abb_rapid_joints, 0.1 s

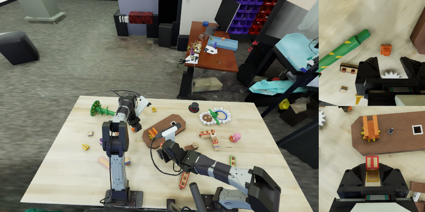R joints 57 82 49 -18 17 18, 255 44 82, 57 35 -74, 54 -84 2, 31. L joints 0 122 105 -73 -1 45, 408 256 55, -2 1 -100, -69 -72 1, 61. Camera -58 76 865, 63 1 -78, 4 -100 2
T_ROB_R: MoveAbsJ [57.2,81.8,48.8,-17.7,16.9,17.6], vmax, fine, tool0;
T_ROB_R: g_MoveTo 30.8;
T_ROB_L: MoveAbsJ [0.5,122.3,104.6,-73.3,-0.8,44.8], vmax, fine, tool0;
T_ROB_L: g_MoveTo 60.9;

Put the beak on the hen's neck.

T_ROB_R: MoveAbsJ [57.0,79.9,48.7,-17.0,16.8,17.5], vmax, fine, tool0;
T_ROB_R: g_MoveTo 0.0;
T_ROB_L: MoveAbsJ [0.5,122.4,101.2,-67.2,-0.6,45.3], vmax, fine, tool0;
T_ROB_L: g_MoveTo 62.0;
